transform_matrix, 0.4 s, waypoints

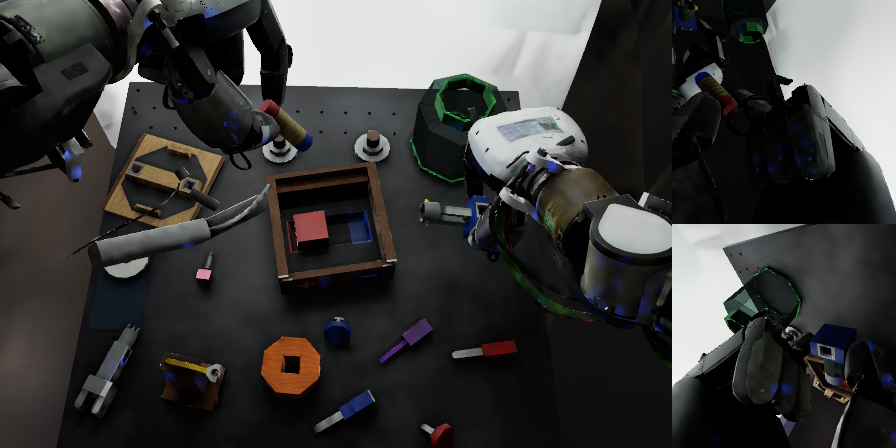R 494 -167 84, 4 61 -79, -100 3 -3, 33, tips 40 99 66, 43 40 73, 23 74 2, 36 73 -13, 47 71 -29. L 479 28 279, -16 -75 -64, 99 -13 -10, 13, tips 35 -89 74, 32 -48 77, 25 -73 17, 41 -70 5, 56 -67 -8. Camera 165 -14 701, 46 -1 -89, -2 -100 0
right matrix: -0.010 -0.999 0.040 0.494 -0.793 0.032 0.609 -0.167 -0.610 -0.025 -0.792 0.084; gripper: 0.033; thumb: 0.040 0.099 0.066; index: 0.043 0.040 0.073; middle: 0.023 0.074 0.002; ring: 0.036 0.073 -0.013; little: 0.047 0.071 -0.029
left matrix: 0.004 0.987 -0.162 0.479 0.644 -0.127 -0.755 0.028 -0.765 -0.102 -0.636 0.279; gripper: 0.013; thumb: 0.035 -0.089 0.074; index: 0.032 -0.048 0.077; middle: 0.025 -0.073 0.017; ring: 0.041 -0.070 0.005; little: 0.056 -0.067 -0.008

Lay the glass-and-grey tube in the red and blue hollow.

right matrix: -0.099 -0.981 0.168 0.463 -0.414 0.194 0.889 -0.094 -0.905 0.019 -0.425 0.155; gripper: 0.000
left matrix: 0.003 0.987 -0.162 0.479 0.645 -0.126 -0.754 0.028 -0.764 -0.102 -0.637 0.278; gripper: 0.000; thumb: 0.035 -0.090 0.074
